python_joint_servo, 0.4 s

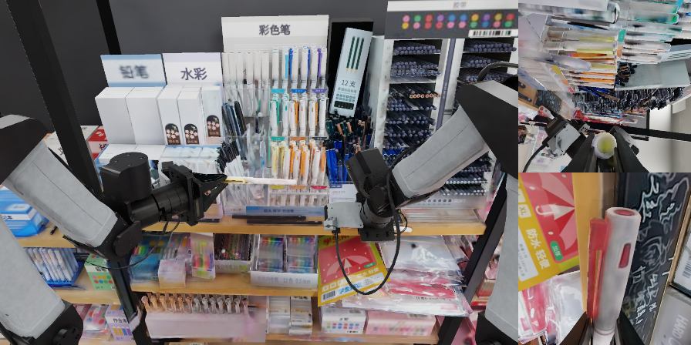R joints 24 103 43 0 19 -71, 365 -208 11, 58 -10 -81, 81 3 58, 16. L joints -22 86 17 62 24 -93, 320 108 161, 69 -72 -11, 15 -1 99, 12. Camera -251 -6 570, 83 5 -56, 5 -100 -3
right.servo_j([0.414, 1.794, 0.759, 0.006, 0.329, -1.241])
right.gripper.move(0.016)
left.servo_j([-0.378, 1.509, 0.299, 1.085, 0.422, -1.620])
left.gripper.move(0.012)

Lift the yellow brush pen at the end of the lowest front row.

right.servo_j([0.414, 1.810, 0.790, 0.090, 0.331, -1.252])
right.gripper.move(0.009)
left.servo_j([-0.380, 1.501, 0.270, 1.118, 0.420, -1.624])
left.gripper.move(0.005)
